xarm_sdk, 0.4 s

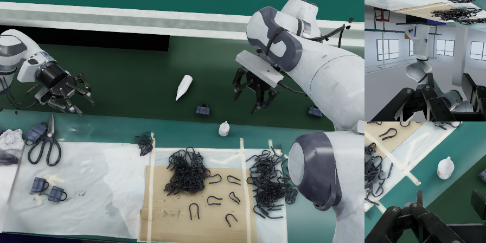R 600 -184 111, -45 31 -84, 64 76 -7, 66. L 534 296 150, -59 -79 -14, 80 -60 -1, 42. Camera 95 -28 1019, 43 3 -90, 8 -100 0
right.set_servo_cartesian([600.1, -184.0, 111.5, -175.5, -32.7, 137.6])
right.set_gripper_position(637)
left.set_servo_cartesian([534.0, 295.6, 149.9, -177.1, 82.0, 56.0])
left.set_gripper_position(407)

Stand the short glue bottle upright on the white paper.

right.set_servo_cartesian([583.7, -169.6, 76.1, -180.2, -51.8, 137.5])
right.set_gripper_position(639)
left.set_servo_cartesian([533.9, 295.5, 150.2, -176.9, 82.1, 56.2])
